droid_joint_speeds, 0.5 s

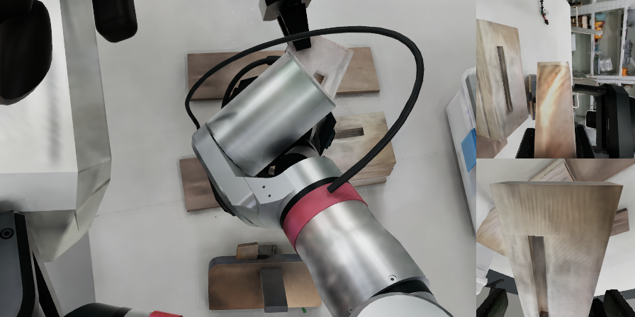R joints -108 -50 90 -128 124 -55 -26, 291 42 221, 25 42 -87, -81 58 4, 85. L joints -76 84 -93 -100 14 -43 -38, 324 139 220, 10 -93 -36, -5 -37 93, 28. Camera 161 -311 988, 7 37 -93, 98 -19 0

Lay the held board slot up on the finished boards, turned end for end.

[0.04, 0.06, 0.04, 0.12, 0.04, 0.06, -0.05, 0.00, 0.00, 0.00, 0.00, 0.00, 0.00, 0.00, 0.00, 0.85]
